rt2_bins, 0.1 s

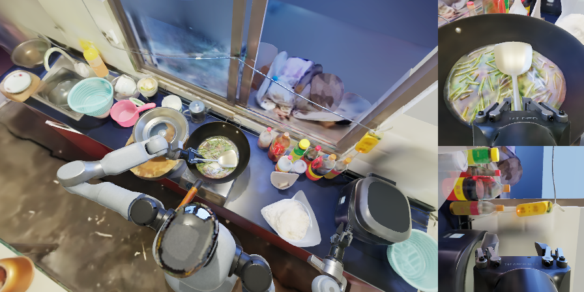R 357 -519 335, 99 -9 -11, 11 -1 99, 68. L 371 204 196, 37 -61 -70, -86 -51 -1, 20. Camera 4 -78 1365, 37 19 -91, 46 -89 0

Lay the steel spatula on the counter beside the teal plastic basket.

0 128 128 128 128 128 128 84 127 131 134 126 125 129 255
